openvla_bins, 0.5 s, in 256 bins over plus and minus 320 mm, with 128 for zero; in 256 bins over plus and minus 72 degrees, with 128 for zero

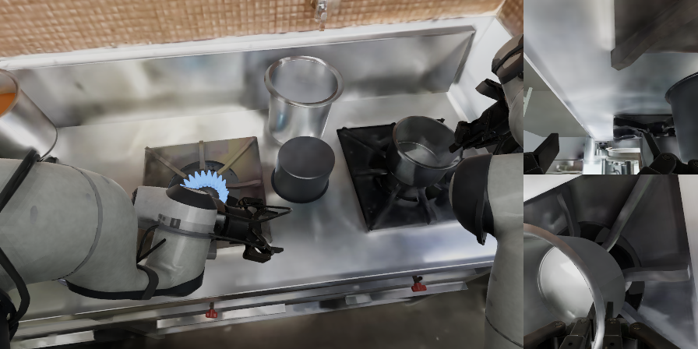R 547 -73 903, -33 50 80, 94 25 23, 11. L 41 142 784, 79 23 57, -12 -85 51, 88. Camera 855, 0 -52 -85

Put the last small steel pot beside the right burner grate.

128 124 121 128 128 128 0 128 128 128 128 128 128 255
